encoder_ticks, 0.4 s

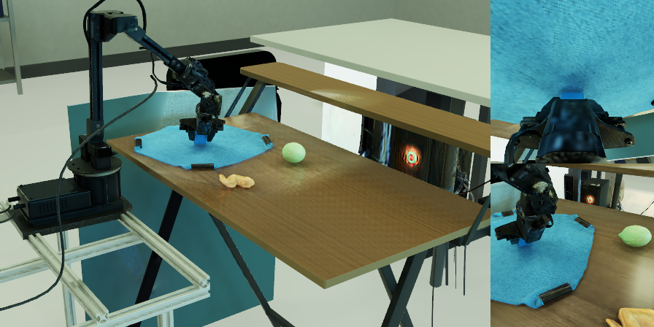R joints 2 4 36 47 48 83, 283 94 26, 16 53 -83, -92 38 7, 28. Camera -406 -1246 528, 48 80 -35, 86 -52 0
2072,2092,2460,2587,2594,2994,28

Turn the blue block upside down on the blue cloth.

2185,2089,2360,2271,2636,3326,16
